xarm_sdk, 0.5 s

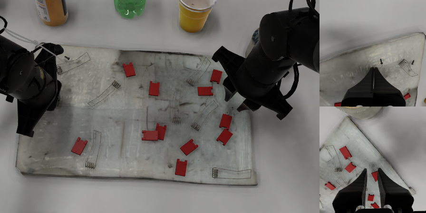R 344 -174 47, 8 9 -99, -68 -73 -12, 19. L 343 142 27, 26 -12 -96, 93 -23 28, 0. Camera -3 4 710, 44 -6 -89, 0 -100 7
right.set_servo_cartesian([343.9, -174.3, 46.7, -173.0, 0.0, -42.9])
right.set_gripper_position(164)
left.set_servo_cartesian([342.8, 141.6, 27.2, 163.8, 2.9, 75.4])
left.set_gripper_position(0)

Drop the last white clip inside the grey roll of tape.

right.set_servo_cartesian([346.6, -174.0, 36.0, -173.8, -0.6, -42.5])
right.set_gripper_position(161)
left.set_servo_cartesian([332.7, 147.6, 12.3, 166.5, 2.6, 76.0])
